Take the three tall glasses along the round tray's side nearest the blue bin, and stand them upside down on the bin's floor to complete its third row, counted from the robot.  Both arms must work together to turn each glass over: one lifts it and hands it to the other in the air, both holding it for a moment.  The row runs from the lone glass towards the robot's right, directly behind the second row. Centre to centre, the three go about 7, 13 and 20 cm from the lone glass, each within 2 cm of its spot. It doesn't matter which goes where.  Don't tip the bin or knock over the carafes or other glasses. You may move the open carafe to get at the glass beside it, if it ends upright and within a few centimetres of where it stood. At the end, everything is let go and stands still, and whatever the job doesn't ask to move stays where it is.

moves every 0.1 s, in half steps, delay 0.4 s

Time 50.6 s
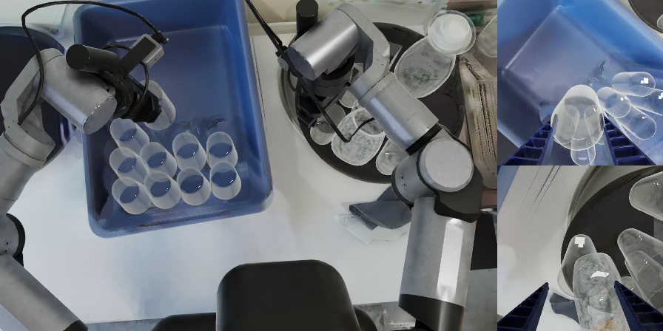C578 R538785336505600495569500572080e566714289 L452762337526591531576500435053e400711265

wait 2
R504508497 L500522498502500502490
R506514497 L499544494
R507522495500502498500 L496572488503500504490
R507526493 L494584487
R507528493e514498498 L495592483500500502490
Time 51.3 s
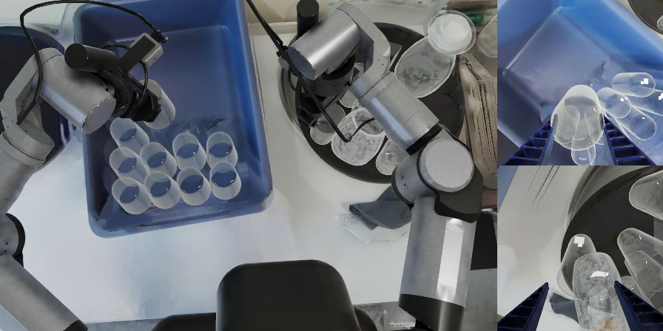C578 R539785336505600495569500572080e567715289 L452762337526591531576500435053e400711265

R507526493e514494498 L495592485
R510522496 L498582486
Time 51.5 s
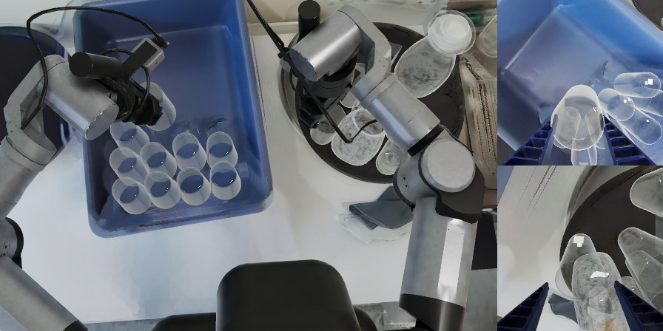C578 R539787336505600495569500572080e568715289 L452767337526591533576502436053e399713263

R505522495 L500572486
R503518495 L500556488e498538490
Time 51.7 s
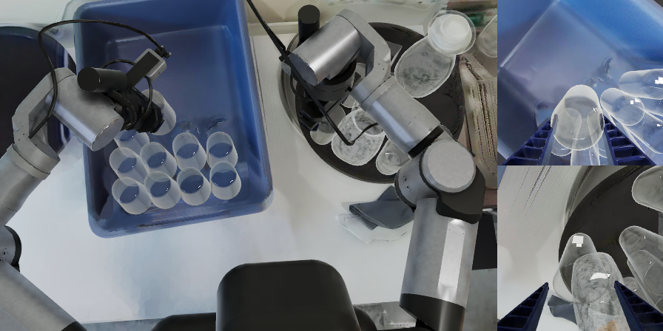C578 R540790335505600494570500572080e568716289 L451776336525591534577503436053e398716262

R503514495 L500548490e499534492
R502508498 L503530493
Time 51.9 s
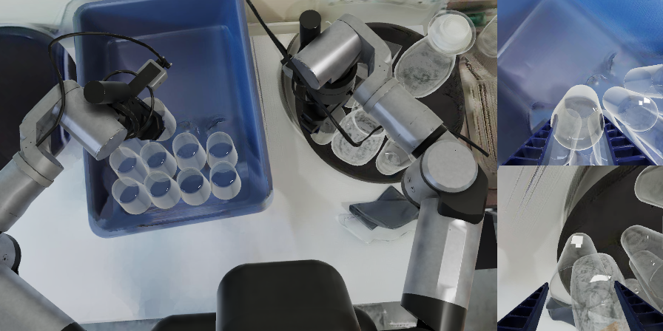C578 R541792335505600495570500572080e570716288 L451784335524591534577504436053e397719260

R502506498 L501518496
R500502500500500500460 L502510498500500502516
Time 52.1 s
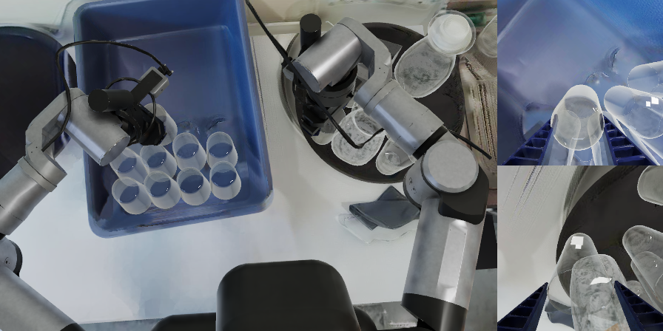C578 R541794334505600495570500572080e570717288 L450790334524591534577504436053e396722260

R500502500500500500460e500486502 L502508498500500502516
R498500500500500500460e500486502 L503506495500502500514
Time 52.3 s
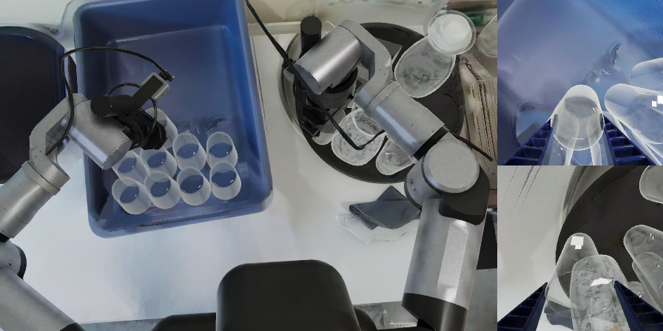C578 R542795334505600495570500572080e571717288 L450794333524591534577503436053e396725259

R500500500502500498460 L503506495
R500500500500500500460 L501506496
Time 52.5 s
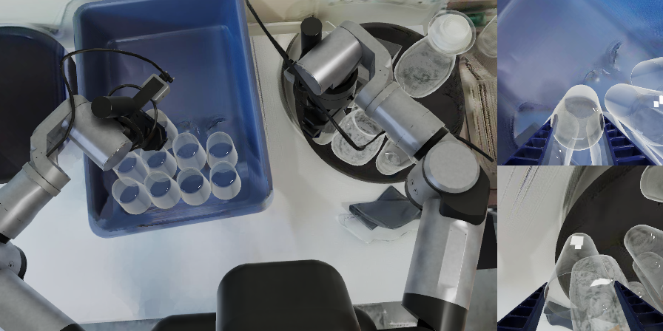C578 R542796334505600495570500572073e571717288 L450795333524591534577504436053e396726259

R498500498500498500460 L501506496
L501504496
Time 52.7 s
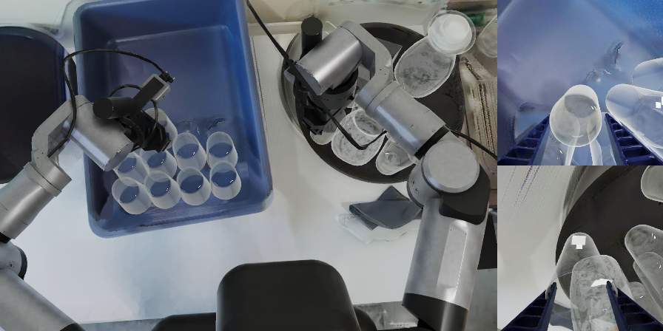C578 R542796334505600495570500571061e571716288 L450795333524591535577504436066e396726259

L502504498
hold
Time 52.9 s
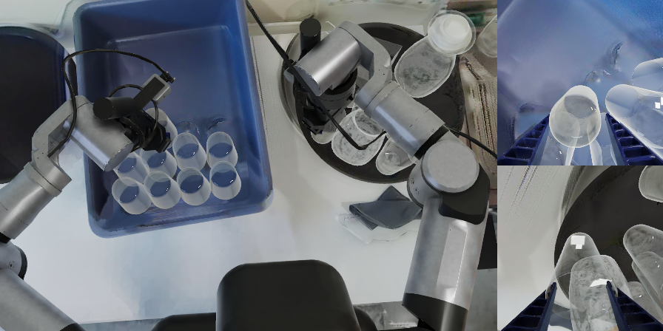C578 R542796334506600495570499572061e571716288 L450795333524591535577504436067e396726259

hold
hold
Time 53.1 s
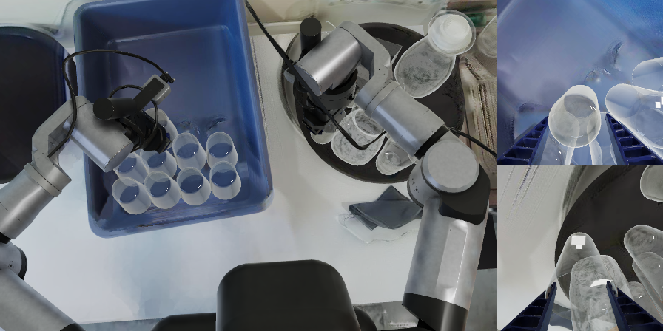C578 R542796334506600495570499572061e571716288 L450796333524591534576504436067e396726259

hold
R498482500500500502490 L498482498500498498500
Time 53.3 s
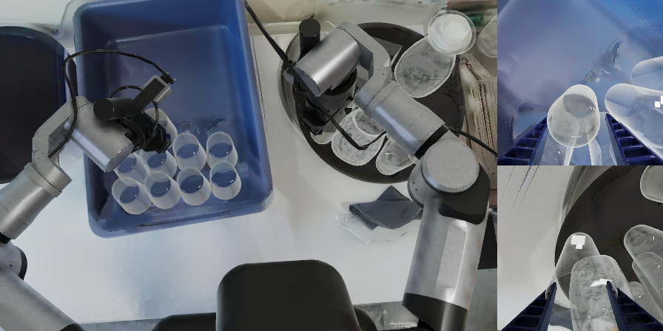C578 R542796334506600495569499572061e571716288 L450796333524591534576504436067e396726259

R494464501 L497464496497498494500
R489428506501502504490 L499428494491496483500
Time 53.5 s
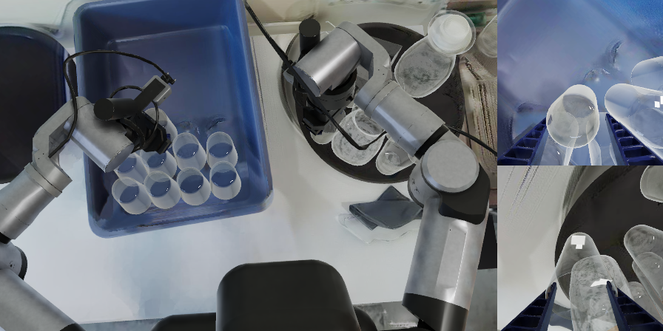C578 R542796334506600495569499572061e571716288 L451796333524591534576504436067e396726259

R485402507 L502404489487492472500
R483386507507502515490 L502416489483488460500
R478382502512502526490 L507442483478488455500
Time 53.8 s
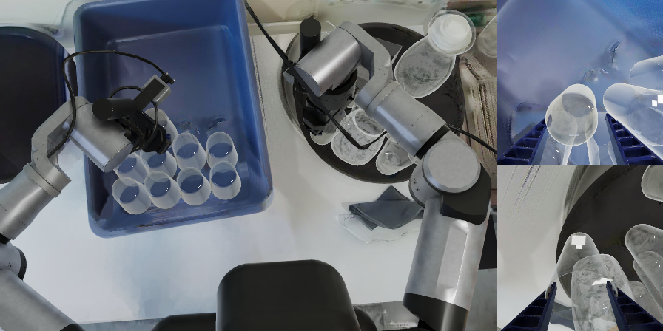C578 R542794333506600495569500572061e571715288 L451794332525591533577502436067e396725258

R475398496516502538490 L503458479474486454500
R466414489520502547490e598468456 L505456481476486453500
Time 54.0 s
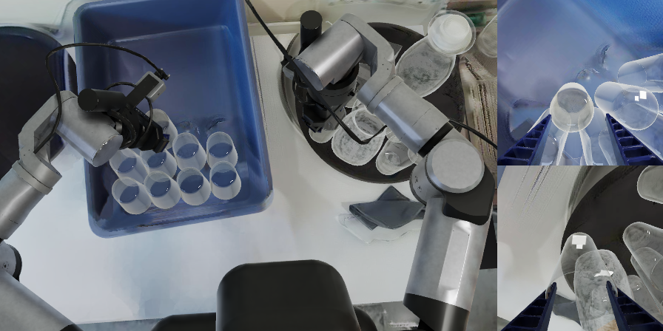C578 R540786333504600494570501572061e572711288 L451787330532590529577493437067e395723258

R462436480517504552490e599488449 L505456481476486453505
R457446475512504551490 L505456479474488454505e498532486
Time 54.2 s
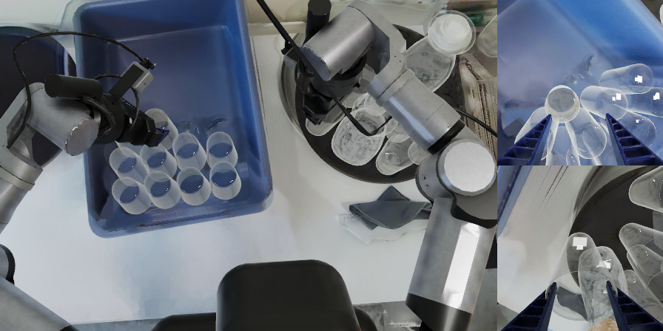C578 R538775334497600497571504571061e575706287 L453779329545586524577476441067e393721256

R444464469509502553490 L507456479474488452500e500538486
R438472470507504554490 L509456478476486451500
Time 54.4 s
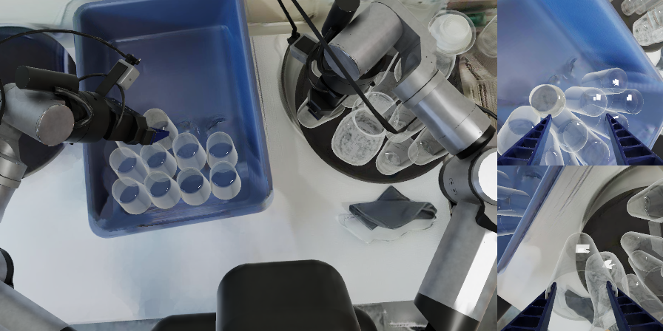C578 R535765333482598503570511570061e584702284 L454774326559579519574458447067e392722254

R435482464503504554490 L507458479476486453500
R433486462503504554490 L508458476474488452500
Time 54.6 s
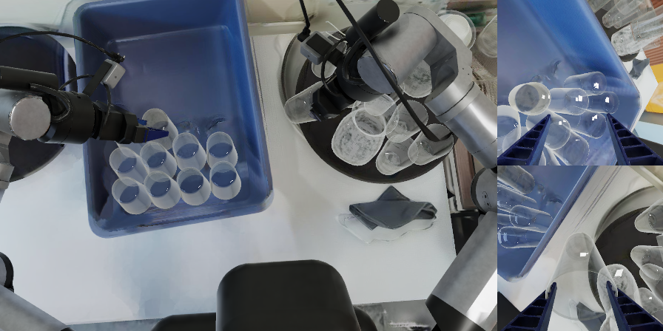C578 R531759331464593509569520570061e594701278 L455769324571569515567441455071e391725253

R433488460503504554490 L508458476474488452505
R433488460501502555490 L508458476474488454505
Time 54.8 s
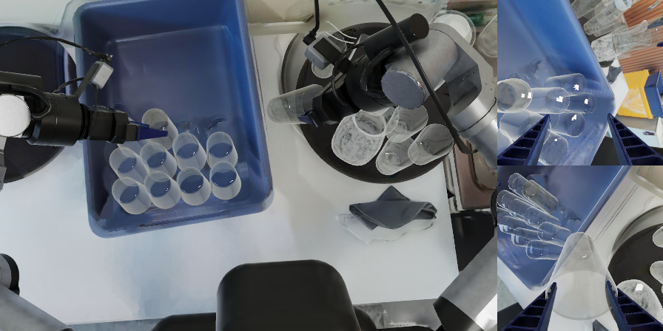C578 R525755328446583512565532570061e601704273 L456764321582556512557426464072e391728251

R433488462500504553490e521578466 L509458478476488455500
R433488462500504553490e511594466 L509460478478490455500
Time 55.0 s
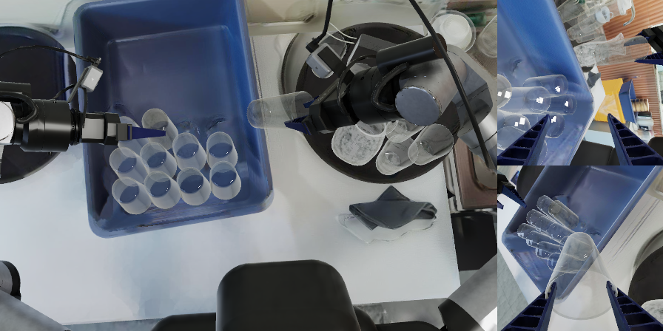C578 R517753324431571514558543569061e607708269 L458760319590542512544414474072e391732249

R433484460501502555490 L507472483485492468500
R438484466500504553490 L504482489489496480500
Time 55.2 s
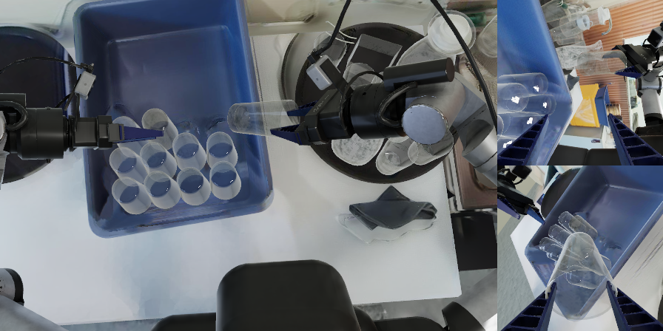C578 R510751320418555515549554569061e611713264 L459755316596527513529405484075e390735246

R455488475500504536490 L503488493496498490500
R473492484500502524490
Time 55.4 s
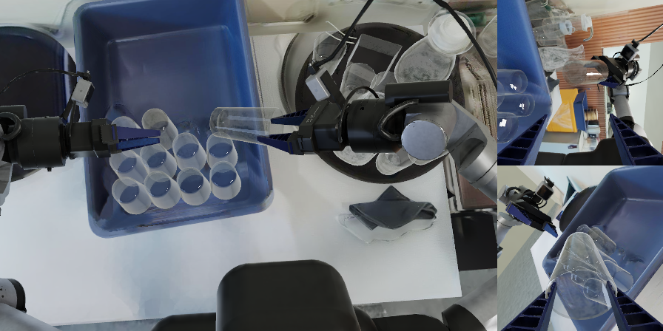C578 R503750317409539516539562568061e613721261 L460750314598512515513401493077e390739242

R487492496502502512490
R496496501
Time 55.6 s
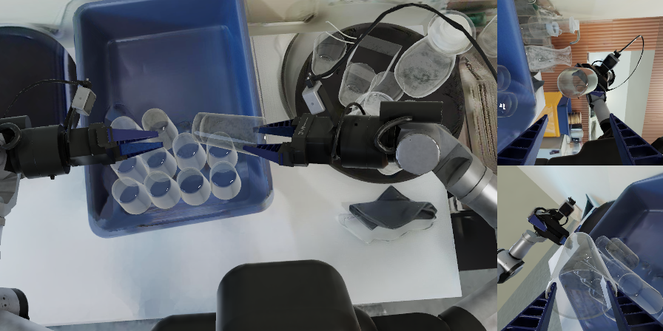C578 R496749313404520517527568569061e612732258 L460748313598503517503400499077e390742239

R500496502
hold
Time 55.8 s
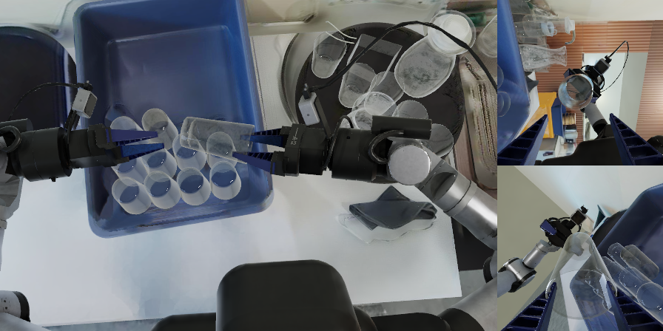C578 R492748310402509518519571568061e611740255 L461748312598500518500400500077e390743238

hold
hold
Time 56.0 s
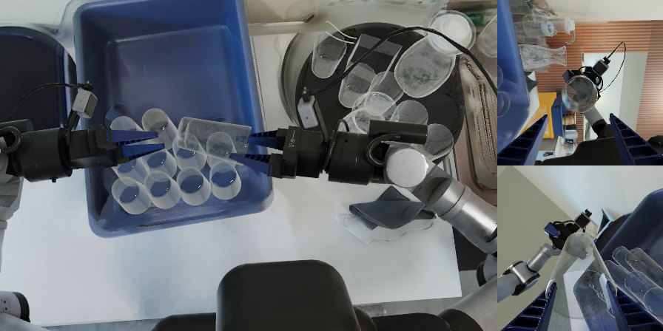C578 R491748310402506519517571568061e610742254 L461748312598500518500400500077e390743238

hold
L515500504
